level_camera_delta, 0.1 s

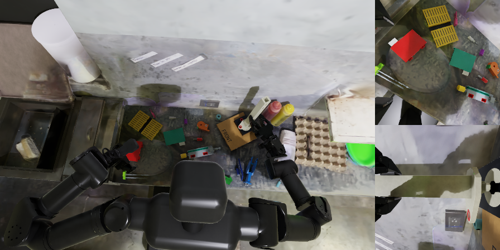R 371 1078 447, -44 0 90, -90 0 -44, 34. L -265 1065 220, 26 93 26, 55 8 -83, 107. Camera 1284, 1 94 34, 100 -1 0

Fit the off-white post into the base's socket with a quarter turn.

R500504500500500500466 L500500500500500500500
